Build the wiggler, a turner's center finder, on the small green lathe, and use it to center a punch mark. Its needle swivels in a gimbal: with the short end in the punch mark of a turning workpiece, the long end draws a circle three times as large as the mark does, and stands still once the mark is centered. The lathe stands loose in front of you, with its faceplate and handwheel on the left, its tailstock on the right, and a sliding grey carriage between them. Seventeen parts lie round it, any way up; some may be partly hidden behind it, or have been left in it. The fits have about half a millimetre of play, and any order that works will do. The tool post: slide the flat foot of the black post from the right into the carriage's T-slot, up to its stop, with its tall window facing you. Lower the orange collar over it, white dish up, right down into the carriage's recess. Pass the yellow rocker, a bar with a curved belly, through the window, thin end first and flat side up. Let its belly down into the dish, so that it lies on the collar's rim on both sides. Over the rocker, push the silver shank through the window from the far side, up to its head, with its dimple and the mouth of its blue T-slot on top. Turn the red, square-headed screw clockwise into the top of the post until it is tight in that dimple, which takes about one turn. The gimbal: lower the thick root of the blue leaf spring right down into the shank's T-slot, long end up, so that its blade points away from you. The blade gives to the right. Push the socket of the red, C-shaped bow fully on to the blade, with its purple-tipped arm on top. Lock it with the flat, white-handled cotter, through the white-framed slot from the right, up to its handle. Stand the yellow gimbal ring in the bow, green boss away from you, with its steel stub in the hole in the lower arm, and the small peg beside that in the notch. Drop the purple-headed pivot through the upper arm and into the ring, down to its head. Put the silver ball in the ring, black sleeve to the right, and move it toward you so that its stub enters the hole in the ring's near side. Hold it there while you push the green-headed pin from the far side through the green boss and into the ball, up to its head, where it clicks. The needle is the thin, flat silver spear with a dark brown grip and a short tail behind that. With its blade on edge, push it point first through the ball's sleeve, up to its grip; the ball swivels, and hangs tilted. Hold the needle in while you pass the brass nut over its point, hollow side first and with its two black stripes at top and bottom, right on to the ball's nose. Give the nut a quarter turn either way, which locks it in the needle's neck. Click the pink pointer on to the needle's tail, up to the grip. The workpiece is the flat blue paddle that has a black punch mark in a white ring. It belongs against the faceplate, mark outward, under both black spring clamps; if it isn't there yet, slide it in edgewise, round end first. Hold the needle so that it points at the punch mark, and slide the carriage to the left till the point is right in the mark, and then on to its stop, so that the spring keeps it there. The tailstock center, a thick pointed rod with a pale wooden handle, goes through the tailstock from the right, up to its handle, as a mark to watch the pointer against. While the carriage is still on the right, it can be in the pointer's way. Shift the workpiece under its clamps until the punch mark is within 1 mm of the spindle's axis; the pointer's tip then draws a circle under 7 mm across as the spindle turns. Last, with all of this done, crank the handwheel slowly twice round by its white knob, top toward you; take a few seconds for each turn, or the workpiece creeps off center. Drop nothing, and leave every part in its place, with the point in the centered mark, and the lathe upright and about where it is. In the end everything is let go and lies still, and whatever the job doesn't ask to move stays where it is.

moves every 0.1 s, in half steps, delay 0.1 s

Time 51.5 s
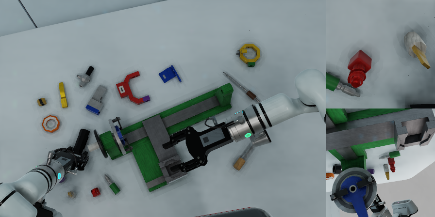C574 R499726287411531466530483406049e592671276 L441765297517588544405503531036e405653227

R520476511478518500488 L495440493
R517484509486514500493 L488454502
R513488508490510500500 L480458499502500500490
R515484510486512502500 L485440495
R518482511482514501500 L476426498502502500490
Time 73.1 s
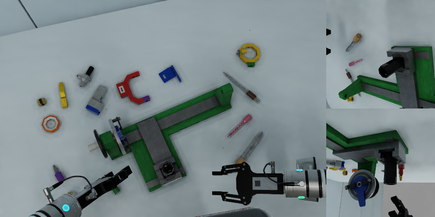C574 R523726273404529505497505400035e614667233 L471731280553568551431569481051e397638211

L473498504477472490500
L472498508479472491500
L473502504478472488500
L473500506479472491500
L472500510481472491500
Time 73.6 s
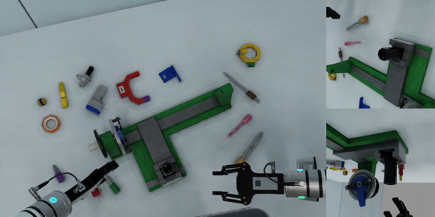C574 R524726273404529505497505400035e614667233 L464731282547573550447568450051e397635210

L475504504480470489500e498494498
L470506507479470491500
L470504511483472493500
L472504512483470491500
L476506508482470489500
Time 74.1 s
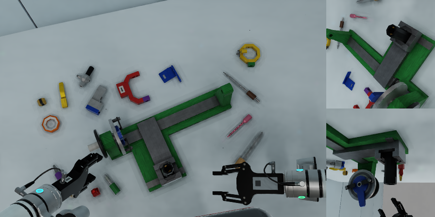C574 R524726273404529505497505400035e614667233 L457732283541577549468562428051e397635209

L474508510483468489500
L473508514483468489500
L476512510483468489500
L475508514485468492500
L475510514485470492500
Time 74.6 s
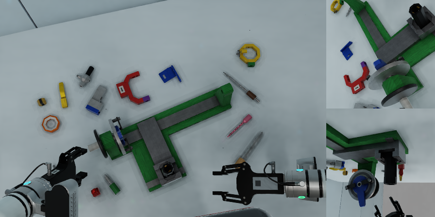C574 R524726273404529505497505400035e614667233 L450733286534581547498551414051e397638207

L473514514485468492500e503514509
L475512518487468492500
L474512520487470492500
L474512520487468492500
L476512521489466492500
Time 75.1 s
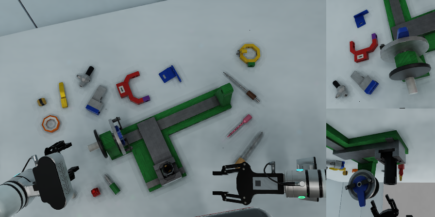C574 R524726273404529505497505400035e614667233 L441737291526586545532536412051e399642210

L476514521489468492500
L476516521487468492500
L476514523489466492500
L478514523489468494500
L476518521489468494500
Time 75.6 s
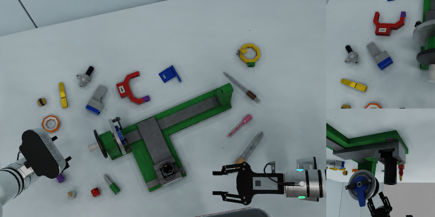C574 R524726273404529505497505400035e614667233 L435740295518589542558525422051e400647213

L476516524489468492500
L476516521489466492500
L478514523489466492500
L478516523489468494500
L478514523487466492500
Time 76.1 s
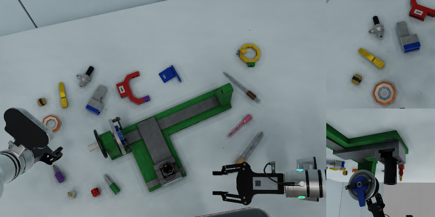C574 R524726273404529505497505400035e614667233 L427745300511592537581513443051e403651220

L482512521489470492500
L487510520491476494500
L492510515493480495500
L498506510496490497500
L497506506498492498500
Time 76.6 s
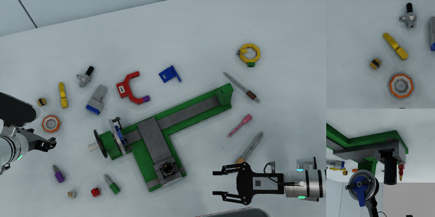C574 R524726273404529505497505400035e614667233 L422748305507595531593505463051e405653228

L495506507496488497500
L495506507496488497500
L498504510497490495500
L497506508497490495500
L497504508496490497500
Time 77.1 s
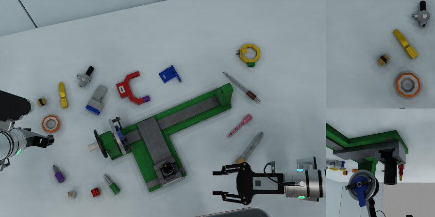C574 R524726273404529505497505400035e614667233 L419749306506596528596502472051e406654231

L501504504498494498500
L503502505
hold
hold
hold
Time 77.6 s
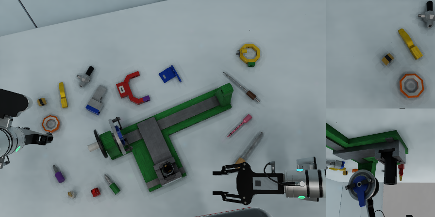C574 R524726273404529505497505400035e614667233 L419750307506596528597501475051e408654233

hold
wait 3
L505520517
L509538532498498500500
L515528523
L515522523
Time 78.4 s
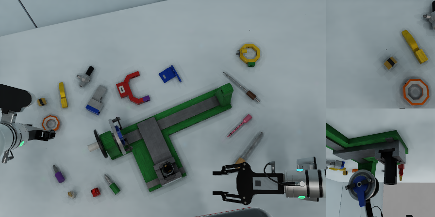C574 R524726273404529505497505400035e614667233 L420754311506596527597501476051e411656237

L509528522
L513528522
L510516514
L507514509
L503518507
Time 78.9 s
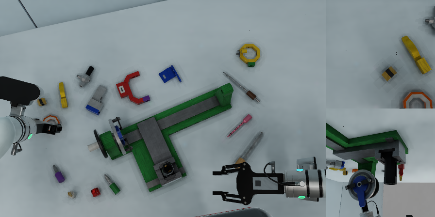C574 R524726273404529505497505400035e614667233 L421760315506596527597501476051e415659242

L505518507
L505512505
L503510505
L503510505
L504512503
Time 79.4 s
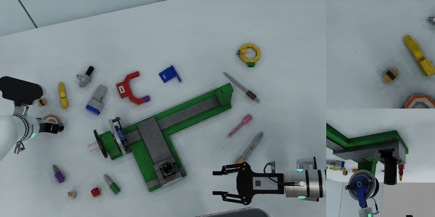C574 R524726273404529505497505400035e614667233 L421764316506596527597501476051e419660245

L503512505
L502508502
hold
hold
L500500500500500500460
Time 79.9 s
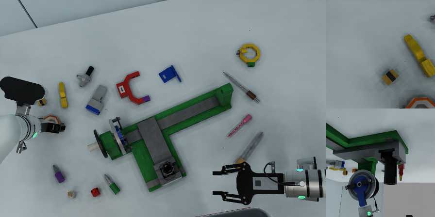C574 R524726273404529505497505400035e614667233 L422765317506596527597501476051e420661246

L500500500500500500460
L500500500498500500460
L500500500498500500460
L500500500500500500460
hold
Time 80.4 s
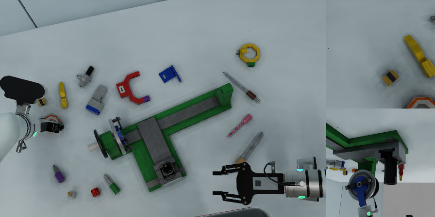C574 R524726273404529505497505400035e614667233 L422765317507596527597500475044e420660246

hold
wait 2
L501472496500502500490
L501444492
L507434479500518502490
L517438460500532502490
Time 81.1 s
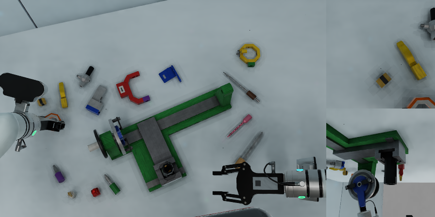C574 R524726273404529505497505400035e614667233 L424758316508596527596500472044e416658243

L526444453500536500490
L524448451500536502490
L528450452500536502490
L530450454500536502490
L529452456500536502490
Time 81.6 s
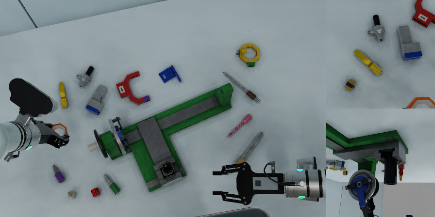C574 R524726273404529505497505400035e614667233 L433743305516596523581500442044e406651235

L533454457500538500490
L537458459500536500490
L540462464500536502490
L548468467500538502490
L553472470500538500490
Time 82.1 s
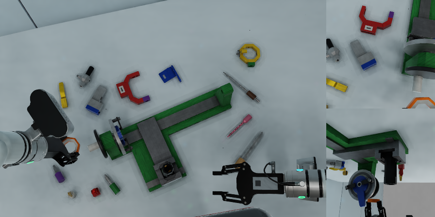C574 R524726273404529505497505400035e614667233 L445732293522596515554501416044e403644234

L557478473500538500490
L561484475500538500490
L568490481500538500490
L576496484500536500490
L550498492500524500490
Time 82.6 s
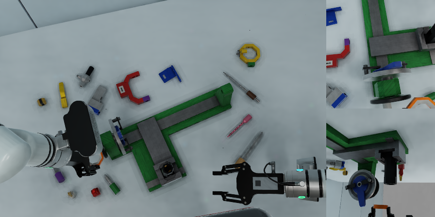C574 R524726273404529505497505400035e614667233 L461729287526596507523501403044e405643240

L550504494500522500490
L562510492500528500490
L558506493500526498490
L556506495500524500490
L564512492500528500490
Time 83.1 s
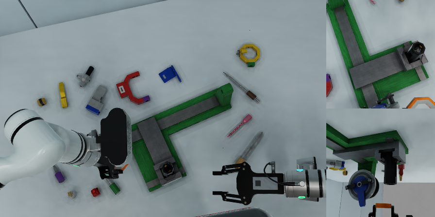C574 R524726273404529505497505400035e614667233 L472730286526596502504501400044e411645248

L562508494500526498490
L559508495500526500490
L566512494500530500490
L562508494500526498490
L552508494500520500490
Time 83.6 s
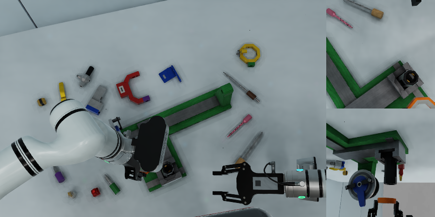C574 R524726273404529505497505400035e614667233 L488733284526596495479501402044e422648258

L545508495500518500490
L541506494500518500490
L531504495500514500490
L527504494500512500490
L521504495498510500490
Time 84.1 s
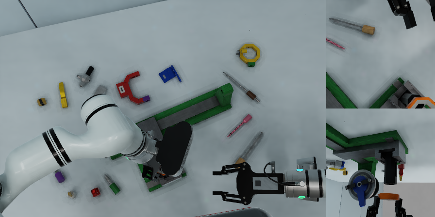C574 R524726273404529505497505400035e614667233 L496735284525597492467501406044e429649263

L515506496
L509508497
L507512497
L504512499
L505512497
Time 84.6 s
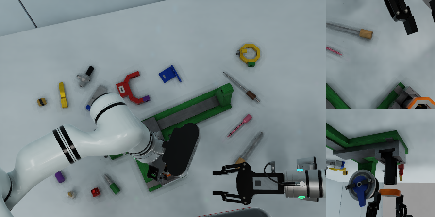C574 R524726273404529505497505400035e614667233 L499737284524597491464500407044e432650264

L504508499500502500490
L502504498
hold
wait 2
L502504498501500496490
L502508500501500494490
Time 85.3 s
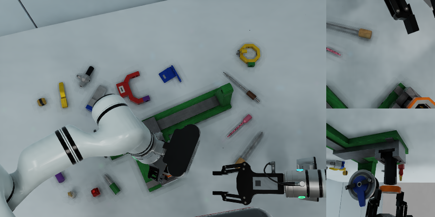C574 R524726273404529505497505400035e614667233 L499738283525596491463500407044e433651264

L498506500
L496502501
hold
hold
L496498501
L496498501
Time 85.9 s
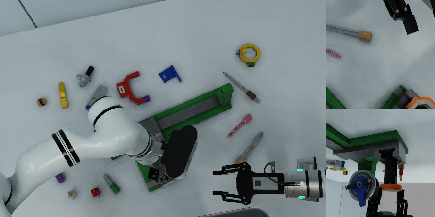C574 R524726273404529505497505400035e614667233 L499739283527596491463501407044e432652263

hold
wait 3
L498502500
L500504500
L500506500
L500508500
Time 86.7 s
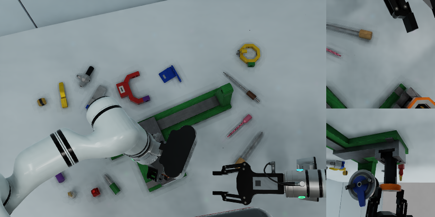C574 R524726273404529505497505400035e614667233 L499739284527596491463501407044e431652263

L502508500
L502508500
L502510500
L502512498
L500512498
